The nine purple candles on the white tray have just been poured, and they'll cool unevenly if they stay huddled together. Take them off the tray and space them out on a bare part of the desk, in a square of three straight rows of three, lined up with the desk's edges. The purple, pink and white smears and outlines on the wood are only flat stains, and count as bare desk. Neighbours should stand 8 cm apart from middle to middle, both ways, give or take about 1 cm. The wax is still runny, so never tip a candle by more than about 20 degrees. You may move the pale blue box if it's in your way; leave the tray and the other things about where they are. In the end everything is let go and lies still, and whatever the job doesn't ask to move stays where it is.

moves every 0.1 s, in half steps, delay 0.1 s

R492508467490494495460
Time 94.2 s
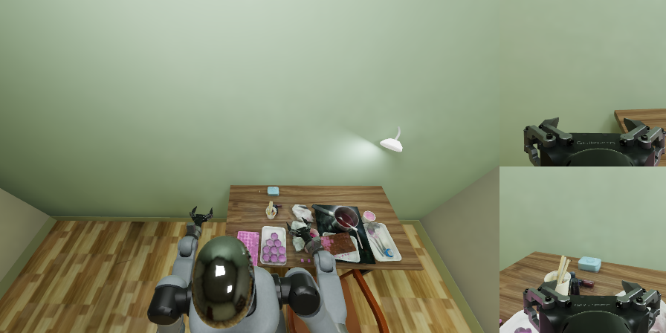C549 R562780385467529590594503534102e582746227 L421780408508529595600501491102e412770246

R484514436479488492460
R476518407468482485468
R472518396460476479487
R471518394459474475500
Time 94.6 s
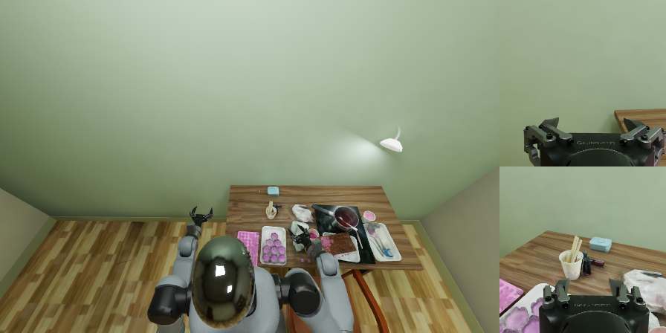C549 R558786368461552576590503544062e589736223 L421780408508529595600501491102e412770246

R473514399460474473500
R471516398460472471500e580400515
R471514400461472470500e588398534
R470522394463472469500
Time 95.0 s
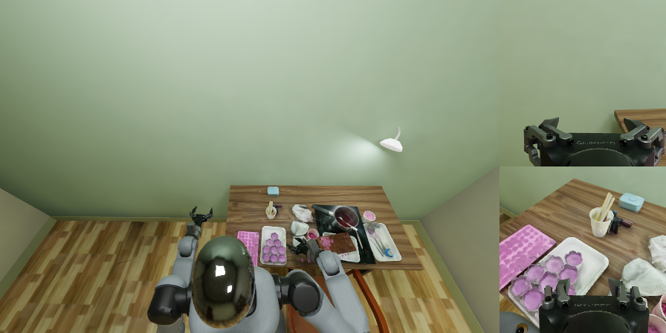C549 R554790347463578550581501558062e604715226 L421780408508529595600501491102e412770246

R465526392466474471500
R466534410476478478500
R467538433486484488500
R484524467492494496500
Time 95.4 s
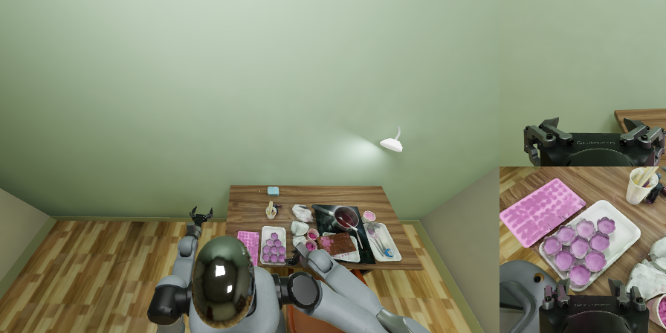C549 R548796332471590533573499568062e619693240 L421780408508529595600501491102e412770246

R491508484
hold
hold
hold
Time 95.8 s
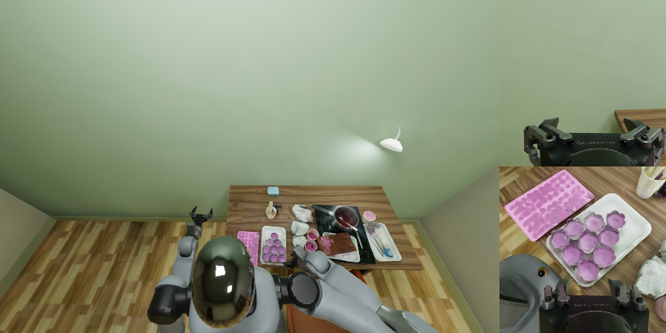C549 R547796330471591531572500569062e622692245 L421780408508529595600501491102e412770246

R495522506
R490542514
R482556516
R480562517e534488630
R485554513e527478634
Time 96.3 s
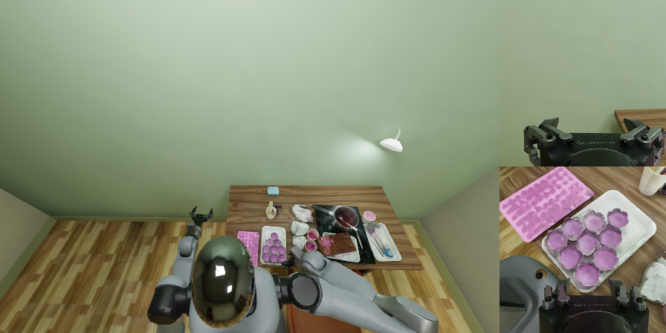C549 R544806334470590532573500568062e625693258 L421780408508529595600501491102e412770246

R492546507
R492532502
R496522501
R498510501500500500463
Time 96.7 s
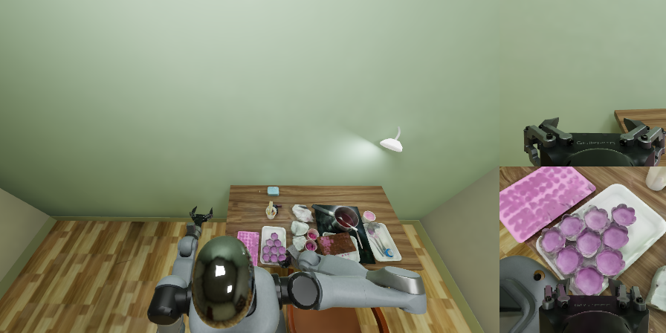C549 R542812335471591531572500569062e628690277 L421780408508529595600501491102e412770246

R500506500500500500463
R499502498500500500472
R501502497500500500484
R501502497500500500484
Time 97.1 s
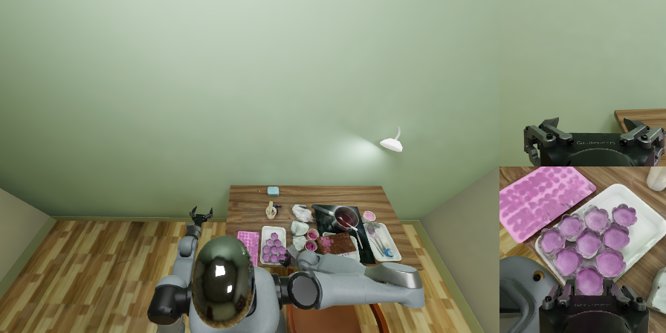C549 R542813336471590531572500569041e628689279 L421780408508529595600501491102e412770246

R501502497500500500484
hold
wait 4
R501472497
R501440497
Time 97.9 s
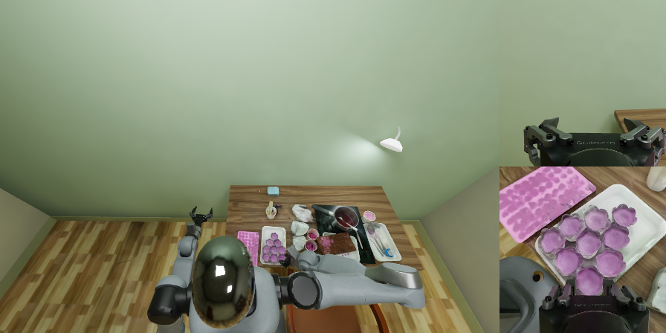C549 R543812334471591530571500570041e628690274 L421780408508529595600501491102e412770246

R489400518
R482378537505504503490
R459404578505504503490e509470577
R441444602504502499490
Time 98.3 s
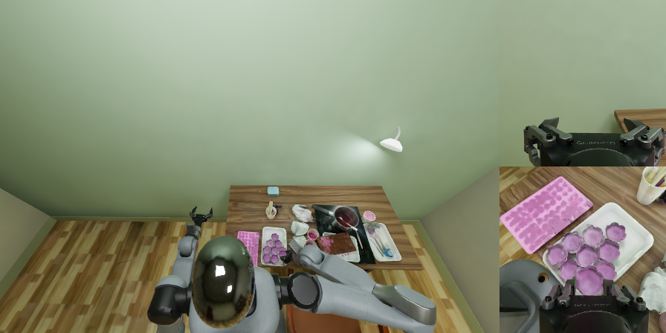C549 R540794340471591530575502566041e626691269 L421780408508529595600501491102e412770246

R428474619506498498490
R432488619504500499490
R434492625504502499490
R434492627504504499490e439454676
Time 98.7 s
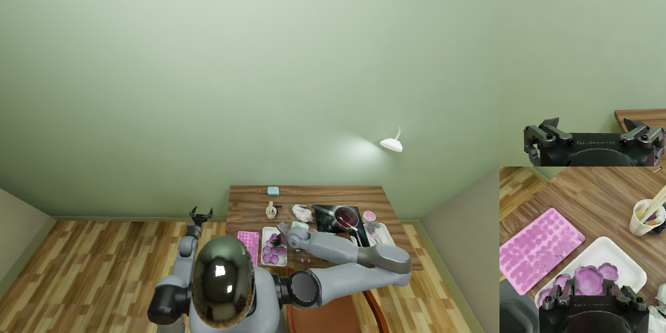C549 R527792361472591530576502565041e623688303 L421780408508529595600501491102e412770246

R434494627504504501490e424440661
R446496630505504496490
R445500628503506497490
R442500631504506499490
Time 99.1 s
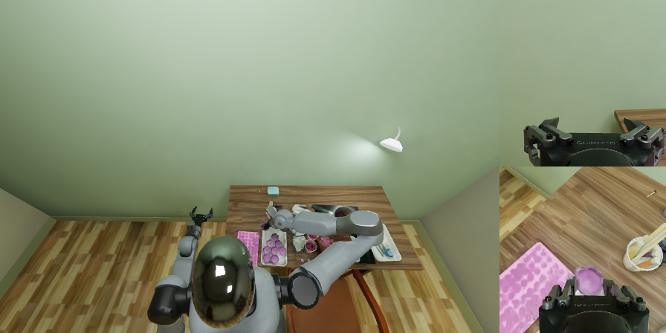C549 R514792385474591532579501562041e609681330 L421780408508529595600501491102e412770246

R448506631504506501490e409472593
R453512632504506501490e403470584
R471520637503506497490
R479526634501506497490
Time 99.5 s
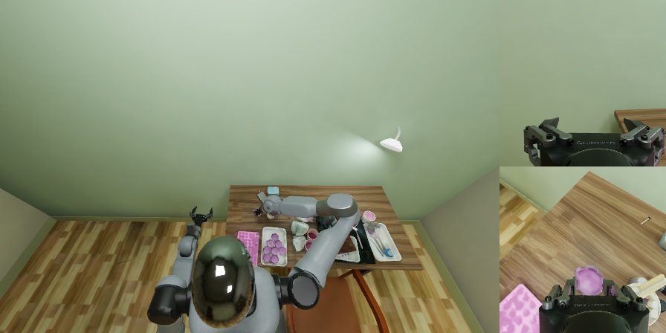C549 R505795410475591534581501559041e592679347 L421780408508529595600501491102e412770246

R486542624502506499490
R488550617504506499490e411516550
R496560581e421514541
R499560552
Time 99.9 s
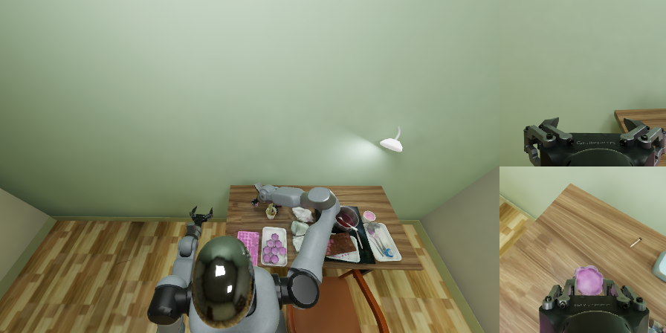C549 R502805431476591535583500556041e578684356 L421780408508529595600501491102e412770246

R503550522
R498536507
R493512504e478492509
R492502502e481486506
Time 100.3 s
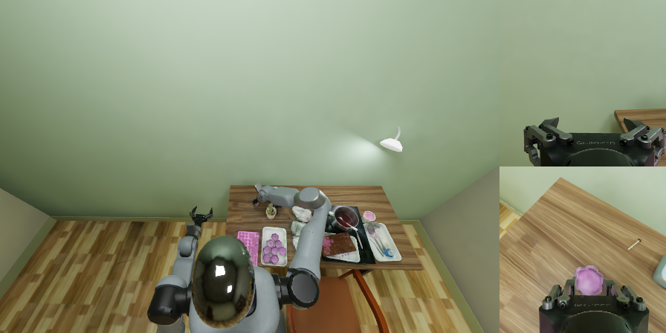C549 R503814433477591535584500555041e572687359 L421780408508529595600501491102e412770246

R496496501
R496496501
R496496501
R496496501
R496496501
R496498499
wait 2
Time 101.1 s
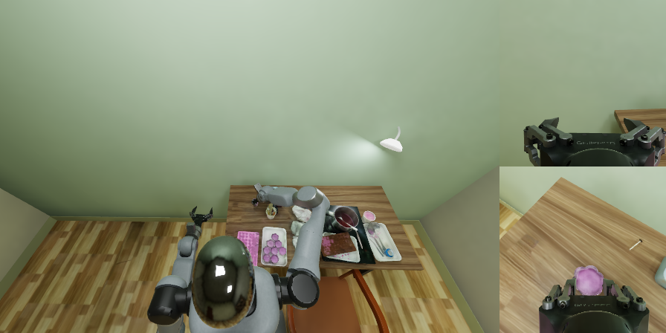C549 R503813433477591535583500556041e570686360 L421780408508529595600501491102e412770246

hold
hold
R498498501501500502521
R498498501501500502521
R500500500500500500518
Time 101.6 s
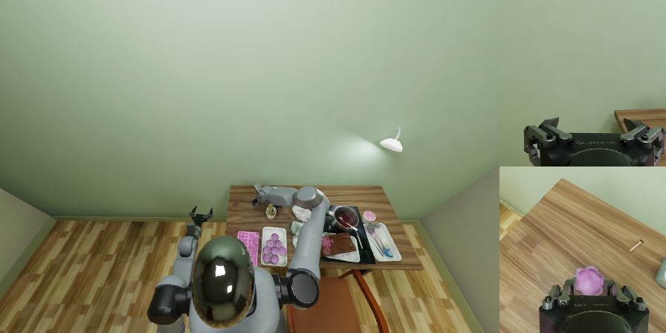C549 R502813433476590536583500556056e570686360 L421780408508529595600501491102e412770246

R503500501500502500506
hold
hold
hold
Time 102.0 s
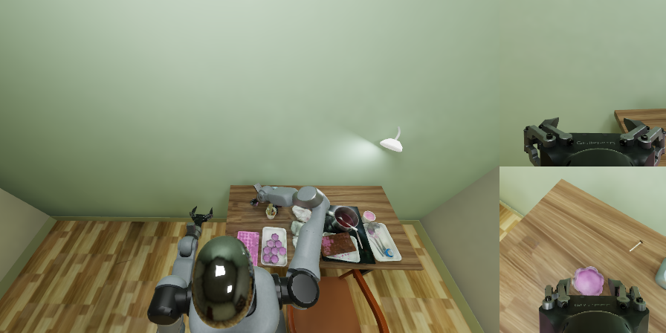C549 R503813434477590536583500555061e571684359 L421780408508529595600501491102e412770246

hold
R503470491
R505438484
R501428448498508501500
R497440409497518499500e539440476
R490468373496520499500e535458477
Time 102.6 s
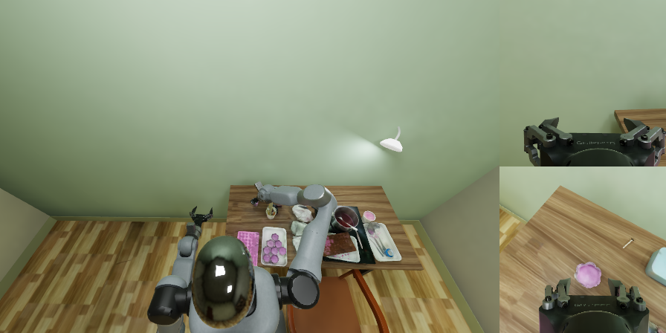C549 R504801424480591537588500548061e577677356 L421780408508529595600501491102e412770246

R492482364496522499500
R510494361494526500500
R520492366494526500500
R541496374494528500500
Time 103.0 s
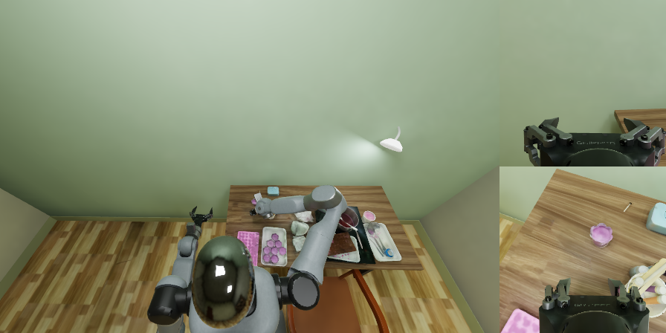C549 R507799399488592538596500529061e585673351 L421780408508529595600501491102e412770246

R553496381494528500500
R572500388493528498500
R581500396494528500500
R583506403496524499500
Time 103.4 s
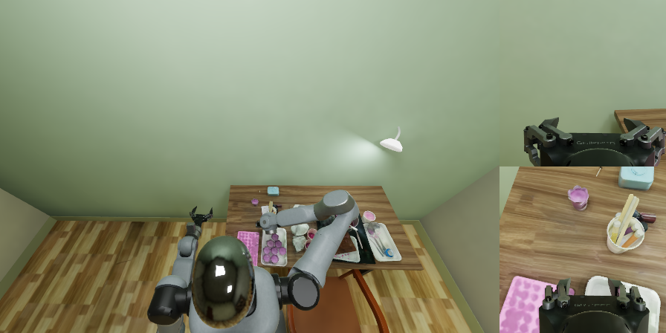C549 R520798378497593536600500509061e595674343 L421780408508529595600501491102e412770246

R583508410496522499500
R563516432496514499500
R545524455498508501500
R523518478e519516481
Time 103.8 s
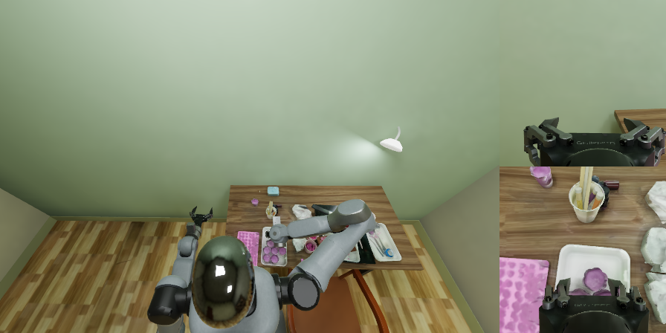C549 R533801366500593536600500498061e605675335 L421780408508529595600501491102e412770246

R510510486
hold
hold
hold
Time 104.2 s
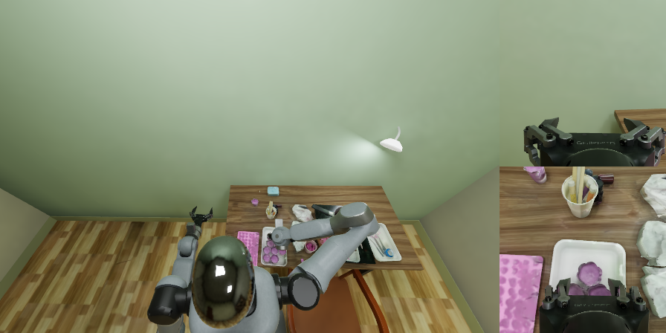C549 R534802364501594535600500497061e606677334 L421780408508529595600501491102e412770246

hold
R503524510
R505550522
R507554523
R506548519
R502530512
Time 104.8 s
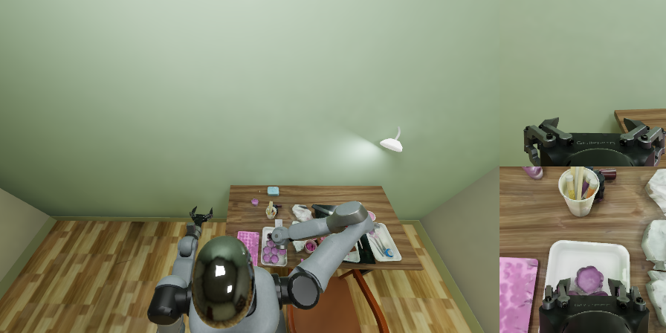C549 R535811368500594535600501497061e604681337 L421780408508529595600501491102e412770246

R502518508
R499506504500500500464
R499502503500500500463
R498500501500500500473
